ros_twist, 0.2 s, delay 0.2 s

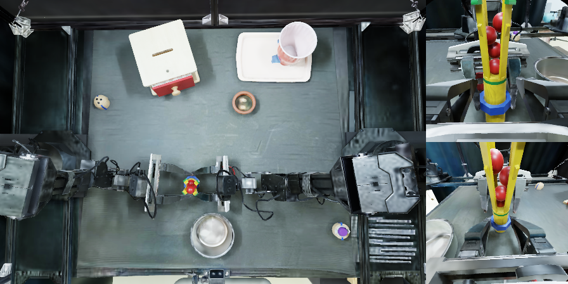R -53 70 41, -3 98 -21, 100 3 -1, 41. L -56 74 75, -11 -99 -11, -99 11 0, 49. Camera 3 -6 849, 8 1 -100, 0 -100 -1

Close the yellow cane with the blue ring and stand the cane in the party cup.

right_twist: {linear: {x: -0.002, y: 0.002, z: 0.066}, angular: {x: 0.02, y: 0.00, z: 0.00}}
right_gripper: {position: 0.000}
left_twist: {linear: {x: 0.003, y: 0.011, z: -0.085}, angular: {x: 0.00, y: 0.00, z: 0.00}}
left_gripper: {position: 0.050}
